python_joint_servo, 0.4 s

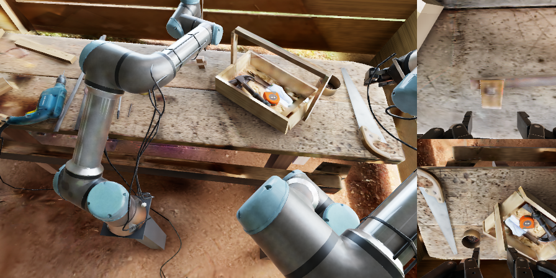R joints 45 -126 109 -95 -69 -41, 380 -424 431, 50 0 -87, 0 100 0, 40. L joints 68 -43 56 -116 -90 -22, 841 172 125, 21 -8 -97, 0 100 -8, 62. Camera -180 44 963, 50 3 -86, 9 -100 2
right.servo_j([0.778, -2.201, 1.907, -1.665, -1.213, -0.720])
right.gripper.move(0.040)
left.servo_j([1.194, -0.744, 0.975, -2.029, -1.575, -0.381])
left.gripper.move(0.062)

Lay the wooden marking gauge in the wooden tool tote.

right.servo_j([0.775, -2.201, 1.905, -1.664, -1.211, -0.723])
left.servo_j([1.191, -0.728, 0.991, -2.060, -1.574, -0.383])
